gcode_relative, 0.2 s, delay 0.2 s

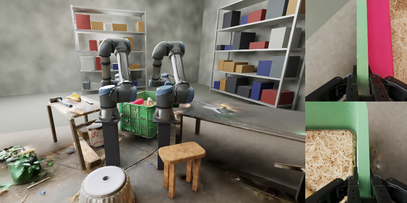R 692 -281 372, 34 -16 -93, -44 -90 0, 19. L 633 191 375, 34 -16 -93, -43 -90 -1, 18. Camera -1091 -140 861, 96 2 -28, 2 -100 0

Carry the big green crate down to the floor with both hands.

T1 G91 G1 X-0.3 Y0.7 Z-7.0 A-0.2 B0.1 C0.3 S0.0
T2 G91 G1 X-0.1 Y0.6 Z-7.4 A0.0 B0.0 C0.0 S0.5
